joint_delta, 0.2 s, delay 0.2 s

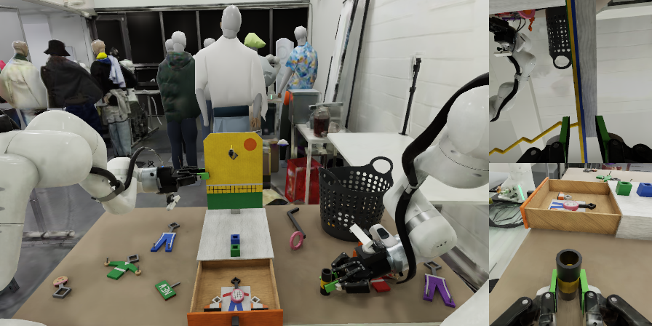R joints 3 4 -9 -152 70 103 -156, 339 -220 31, -15 93 -34, 99 16 0, 27. L joints -2 31 1 -98 -96 91 -50, 671 139 221, 3 -100 5, 100 3 0, 30. Camera -309 -14 611, 94 1 -34, 1 -100 -2

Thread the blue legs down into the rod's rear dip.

R500500500500500500500473 L494461544497656524578499
